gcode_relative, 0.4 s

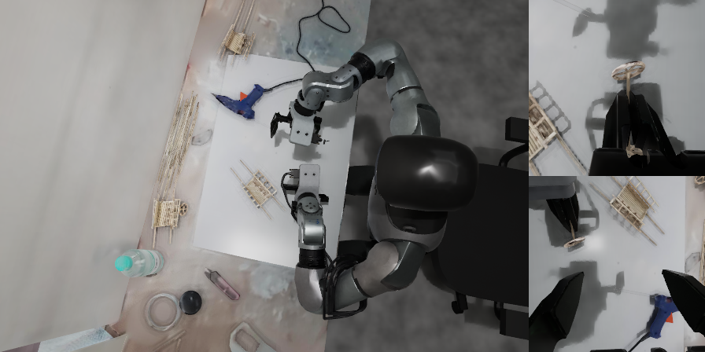R 253 -120 129, 19 42 -89, 98 1 21, 82. L 190 -47 38, 13 -68 -72, -98 -17 -1, 2. Camera 249 185 978, 5 -22 -97, -98 -22 0

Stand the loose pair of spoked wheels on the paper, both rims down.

T1 G91 G1 X9.7 Y16.7 Z-6.8 A-4.2 B0.5 C6.7 S81.8
T2 G91 G1 X-0.3 Y0.3 Z-6.2 A0.1 B-0.1 C0.1 S0.0
